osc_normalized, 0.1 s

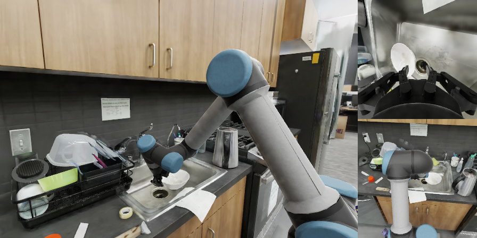R 594 167 127, 29 -48 -83, -36 74 -56, 52. Camera -104 608 579, 79 -60 -17, -60 -80 2

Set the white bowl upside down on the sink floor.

[0.001, -0.002, -0.001, 0.000, 0.000, 0.000, -0.23]
